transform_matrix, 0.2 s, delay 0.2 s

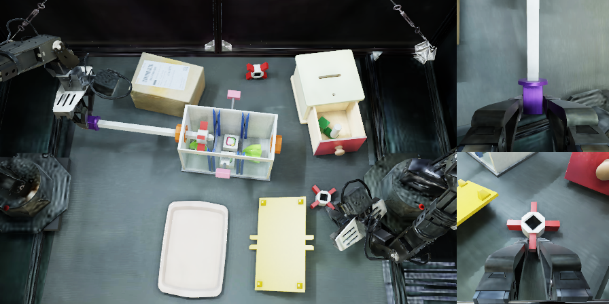R -33 -284 16, 60 47 -64, 61 -79 -1, 9. L 159 317 111, -33 -14 -93, -94 11 32, 24. Camera -308 -24 1066, 37 0 -93, 0 -100 0
right matrix: 0.511 0.613 0.602 -0.033 0.389 -0.790 0.474 -0.284 0.766 -0.008 -0.642 0.016; gripper: 0.009
left matrix: -0.060 -0.942 -0.331 0.159 -0.984 0.112 -0.141 0.317 0.170 0.318 -0.933 0.111; gripper: 0.024

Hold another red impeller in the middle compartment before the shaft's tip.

right matrix: 0.615 0.495 0.614 -0.025 0.316 -0.868 0.384 -0.271 0.723 -0.042 -0.690 0.071; gripper: 0.000
left matrix: -0.033 -0.877 -0.479 0.158 -0.987 0.106 -0.125 0.318 0.160 0.469 -0.869 0.110; gripper: 0.000
